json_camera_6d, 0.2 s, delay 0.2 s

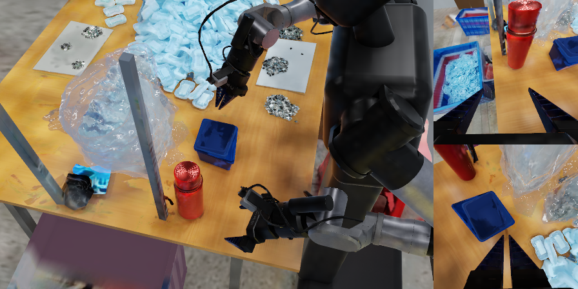R 6 -125 1400, -42 77 48, -69 -62 39, 13. L 49 209 1158, -74 13 66, 40 -71 58, 103. Camera 1139, 0 -63 -78
{"right": {"position": [0.006, -0.125, 1.400], "rotation": [-0.593, 0.162, -0.789, -0.686, -0.615, 0.389], "gripper": 0.013}, "left": {"position": [0.049, 0.209, 1.158], "rotation": [-0.542, -0.696, -0.471, 0.400, -0.706, 0.584], "gripper": 0.103}}

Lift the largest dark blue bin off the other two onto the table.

{"right": {"position": [-0.021, -0.110, 1.395], "rotation": [-0.456, 0.502, -0.735, -0.886, -0.335, 0.321], "gripper": 0.012}, "left": {"position": [0.049, 0.209, 1.158], "rotation": [-0.542, -0.696, -0.471, 0.400, -0.706, 0.584], "gripper": 0.103}}
